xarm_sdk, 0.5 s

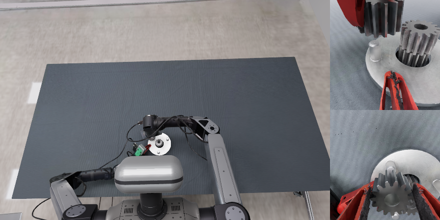R 399 33 80, 5 3 -100, 29 -96 -1, 42. L 359 52 15, 66 -68 -31, -72 -69 -2, 0. Camera 74 -44 1205, 40 0 -92, -3 -100 -1
right.set_servo_cartesian([398.8, 32.7, 80.0, -179.2, -3.2, 17.1])
right.set_gripper_position(367)
left.set_servo_cartesian([358.9, 51.7, 15.4, -176.1, -72.1, -50.1])
left.set_gripper_position(0)

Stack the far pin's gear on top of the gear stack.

right.set_servo_cartesian([391.1, 17.2, 87.7, -179.6, -3.5, 14.3])
right.set_gripper_position(214)
left.set_servo_cartesian([354.4, 55.7, 4.7, -179.7, -70.4, -46.1])
